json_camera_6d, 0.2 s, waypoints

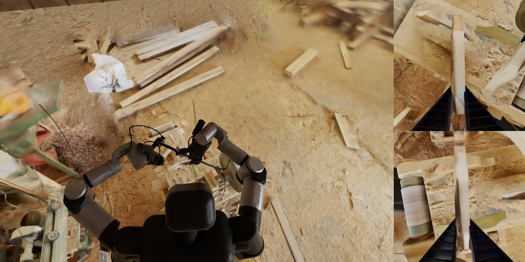R -42 178 1253, -40 61 69, -29 -79 53, 20. L -203 156 1238, 29 14 95, 83 46 -32, 20. Camera 1228, -2 -56 -83
{"right": {"position": [-0.042, 0.178, 1.253], "rotation": [-0.871, -0.010, -0.491, -0.292, -0.793, 0.534], "gripper": 0.020}, "left": {"position": [-0.203, 0.156, 1.238], "rotation": [0.483, -0.876, -0.020, 0.825, 0.462, -0.325], "gripper": 0.020}}

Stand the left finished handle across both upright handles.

{"right": {"position": [-0.045, 0.183, 1.256], "rotation": [-0.866, 0.016, -0.500, -0.324, -0.779, 0.537], "gripper": 0.000}, "left": {"position": [-0.202, 0.156, 1.236], "rotation": [0.482, -0.876, -0.024, 0.823, 0.462, -0.330], "gripper": 0.000}}
